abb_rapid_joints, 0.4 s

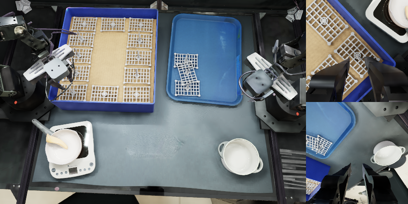R joints -10 -43 46 17 72 -47, -34 -274 190, -23 29 -93, -78 -62 0, 23. L joints 26 -40 55 -19 70 71, 6 291 135, -27 -22 -94, -72 69 5, 23. Camera -277 -1 813, 32 1 -95, 4 -100 0
T_ROB_R: MoveAbsJ [-10.1,-43.2,46.5,16.6,72.3,-47.3], vmax, fine, tool0;
T_ROB_R: g_MoveTo 22.5;
T_ROB_L: MoveAbsJ [25.8,-40.3,55.1,-18.9,69.6,71.3], vmax, fine, tool0;
T_ROB_L: g_MoveTo 22.9;

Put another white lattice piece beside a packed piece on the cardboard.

T_ROB_R: g_MoveTo 23.9;
T_ROB_L: MoveAbsJ [22.6,-23.9,33.7,-19.1,67.7,58.8], vmax, fine, tool0;
T_ROB_L: g_MoveTo 24.0;
